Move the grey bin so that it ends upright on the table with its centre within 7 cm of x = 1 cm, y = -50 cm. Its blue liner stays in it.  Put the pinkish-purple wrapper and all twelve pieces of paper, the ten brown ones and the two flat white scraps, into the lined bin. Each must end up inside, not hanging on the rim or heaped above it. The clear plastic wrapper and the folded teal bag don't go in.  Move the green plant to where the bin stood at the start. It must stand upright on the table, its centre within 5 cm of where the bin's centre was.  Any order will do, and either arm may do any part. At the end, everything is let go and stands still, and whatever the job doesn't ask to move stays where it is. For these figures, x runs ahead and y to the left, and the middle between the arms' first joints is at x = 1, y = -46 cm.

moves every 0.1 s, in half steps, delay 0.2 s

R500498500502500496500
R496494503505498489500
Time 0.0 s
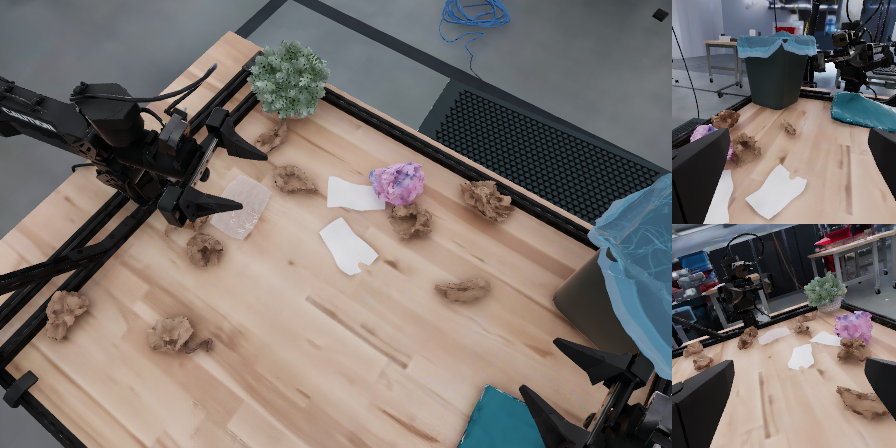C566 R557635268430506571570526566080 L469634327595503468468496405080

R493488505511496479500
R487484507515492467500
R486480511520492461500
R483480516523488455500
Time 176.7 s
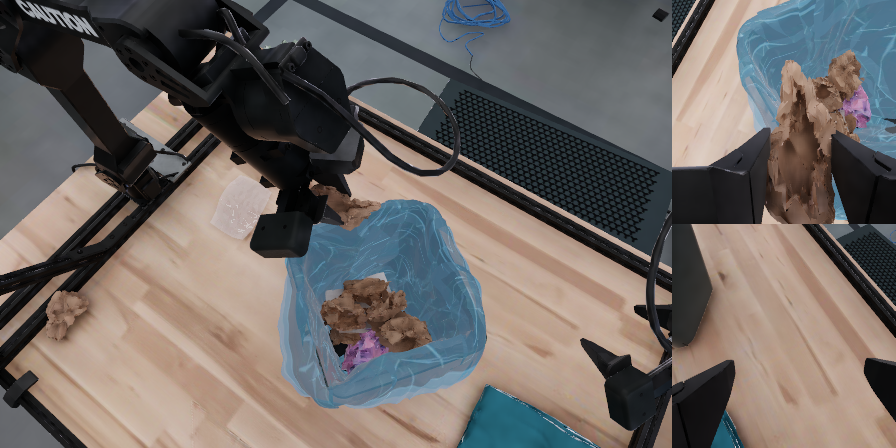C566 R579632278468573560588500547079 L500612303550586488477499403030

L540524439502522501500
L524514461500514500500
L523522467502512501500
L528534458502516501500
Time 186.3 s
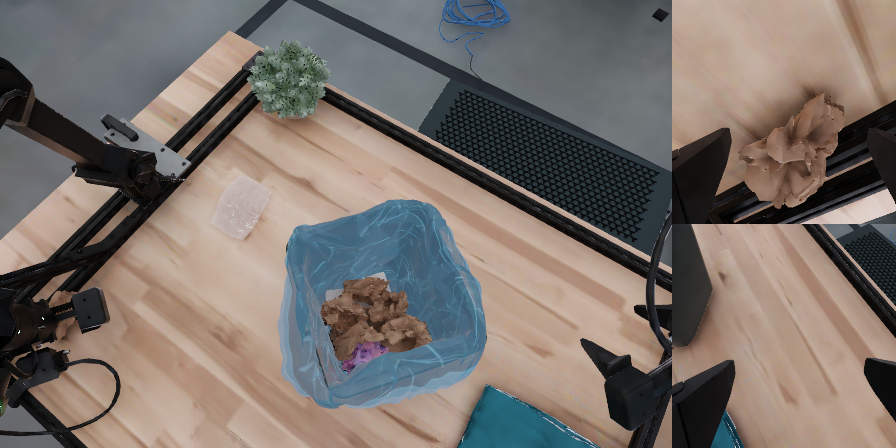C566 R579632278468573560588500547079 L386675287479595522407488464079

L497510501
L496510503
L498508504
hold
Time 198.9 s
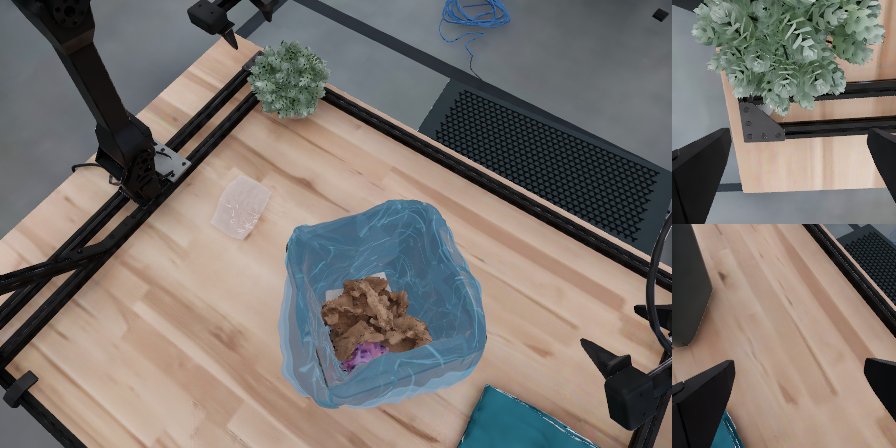C566 R579632278468573560588500547079 L459640406502600499437500422079

L495506513
L495504511
L496504507501500503500
L496504507
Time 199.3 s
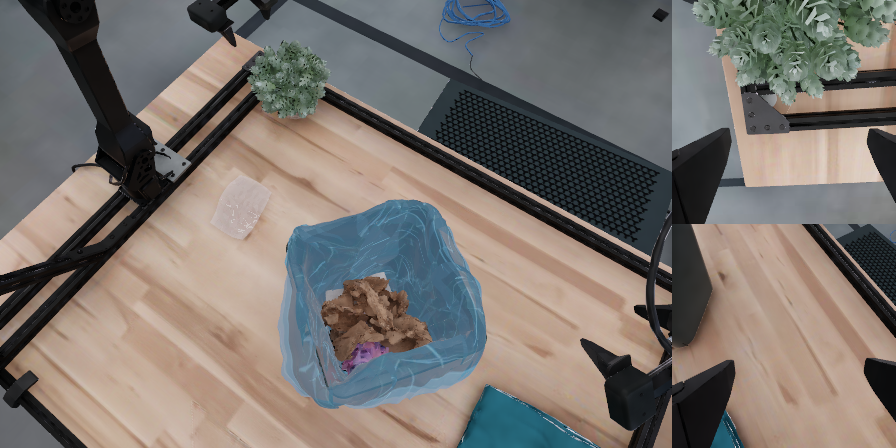C566 R579632278468573560588500547079 L458641409500600500437500422079

L497504510
L497504510
L500502504
hold
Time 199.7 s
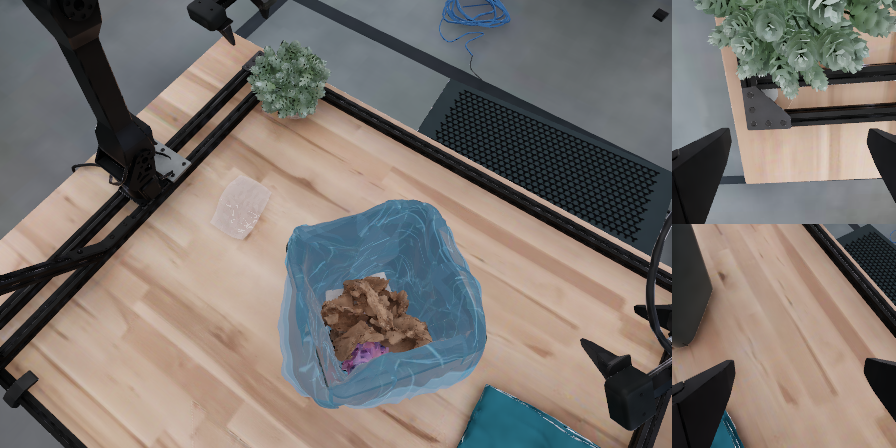C566 R579632278468573560588500547079 L457642411499600501437500422079

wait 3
L503528495
L505558491
L505564489
L505562494
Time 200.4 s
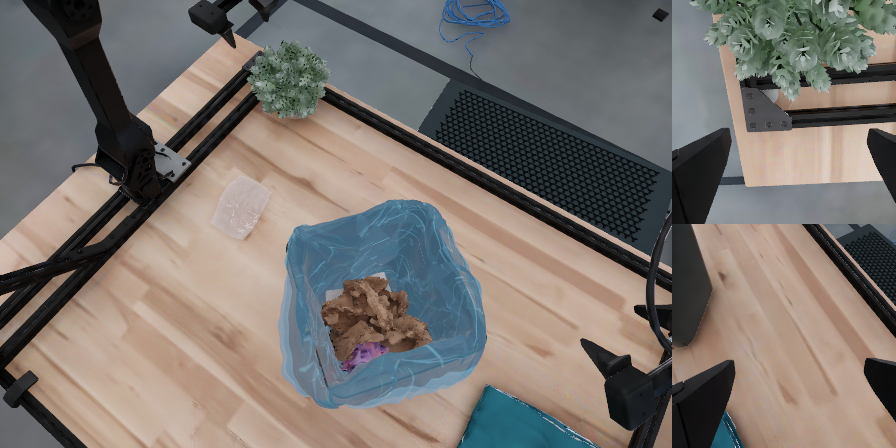C566 R579632278468573560588500547079 L457648410499600500437499423079

L502568496
L500564500
L518534487
L533508474
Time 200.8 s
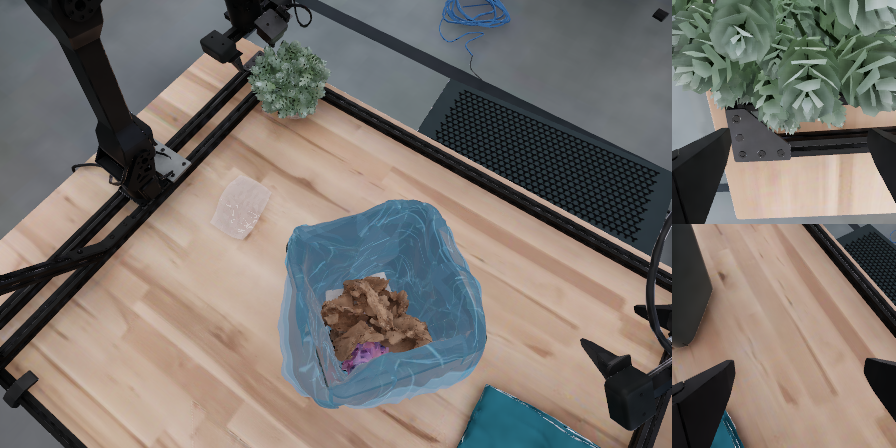C566 R579632278468573560588500547079 L458659409499600501437500423079

L549498462
L553500457
L558500453
L558500453498498499500
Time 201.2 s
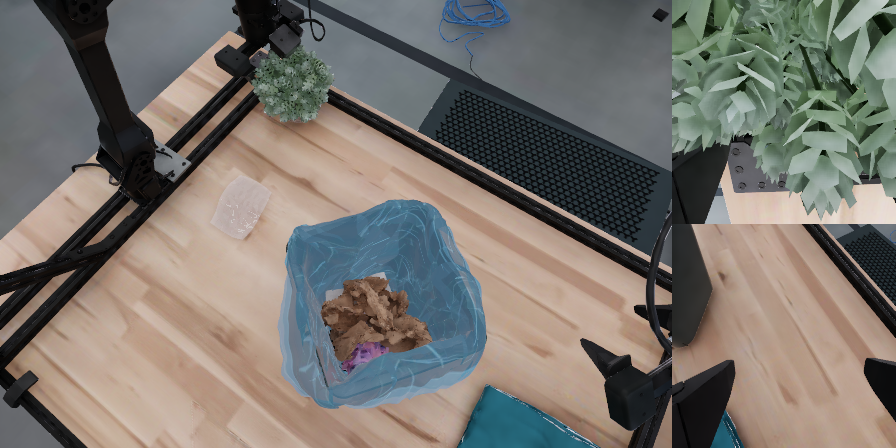C566 R579632278468573560588500547079 L464662404499600501437500422079

L557498455
L557500455498500499500
L559498454497500496500
L558500453
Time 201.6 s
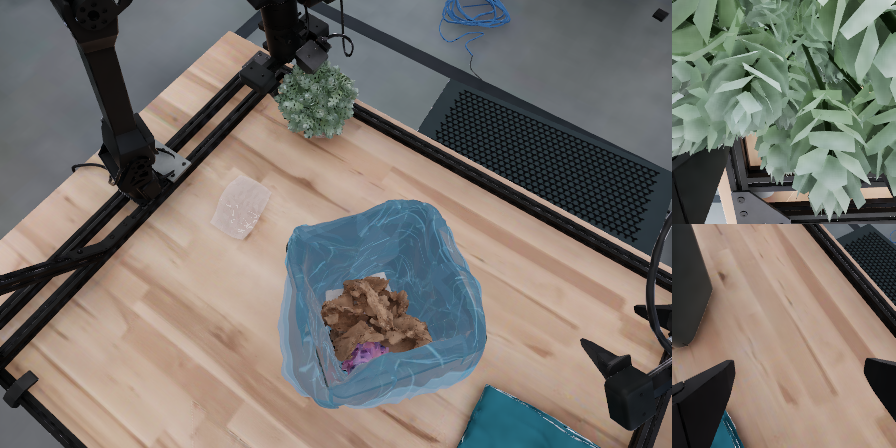C566 R579632278468573560588500547079 L477662394499600501437500422079

L558500453496500498500
L558500453496500498500
L558498453497500496500
L559498454496500494500
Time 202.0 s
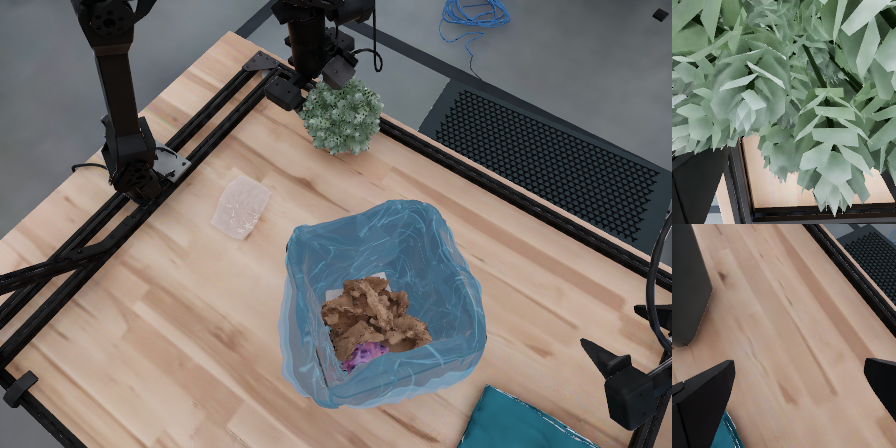C566 R579632278468573560588500547079 L487662386501600499437500422079

L558498453496500495500
L558500453496500495500
L558498453494502495500
L558498451495502493500
